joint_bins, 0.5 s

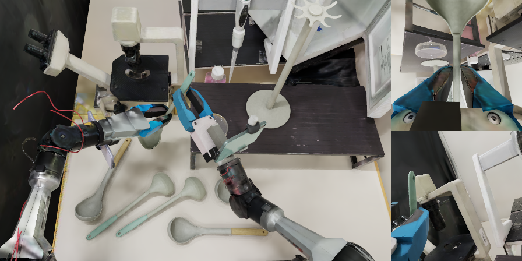R joints 40 82 -40 18 -55 146, 428 -6 359, 89 40 23, 46 -79 -40, 31. L joints -1 88 -74 -50 52 36, 423 45 262, 47 -70 -54, 86 51 8, 11. Camera -2 3 1046, 43 -5 -90, -4 -100 3

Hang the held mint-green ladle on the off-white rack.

128 131 126 128 128 129 0 128 128 128 128 128 128 0
